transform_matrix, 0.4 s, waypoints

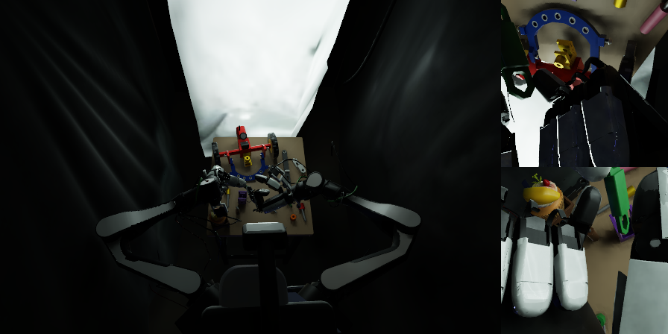R 375 22 185, 67 44 -60, 70 -62 34, 31, tips 49 98 62, 51 42 67, 27 74 -2, 39 71 -18, 48 69 -36. L 392 73 164, 45 -80 -39, 54 60 -59, 19, tips 33 -101 64, 36 -45 71, 25 -74 9, 40 -72 -4, 57 -69 -15. Camera -100 38 1163, 49 -1 -87, 1 -100 1
right matrix: 0.223 0.705 0.674 0.375 0.650 -0.623 0.436 0.022 0.726 0.341 -0.597 0.185; gripper: 0.031; thumb: 0.049 0.098 0.062; index: 0.051 0.042 0.067; middle: 0.027 0.074 -0.002; ring: 0.039 0.071 -0.018; little: 0.048 0.069 -0.036
left matrix: -0.709 0.543 0.451 0.392 -0.052 0.597 -0.800 0.073 -0.704 -0.591 -0.395 0.164; gripper: 0.019; thumb: 0.033 -0.101 0.064; index: 0.036 -0.045 0.071; middle: 0.025 -0.074 0.009; ring: 0.040 -0.072 -0.004; little: 0.057 -0.069 -0.015

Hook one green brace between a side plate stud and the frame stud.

right matrix: 0.214 0.701 0.680 0.367 0.641 -0.626 0.444 0.042 0.737 0.341 -0.583 0.163; gripper: 0.030; thumb: 0.049 0.099 0.062
left gripper: 0.000; thumb: 0.033 -0.102 0.064
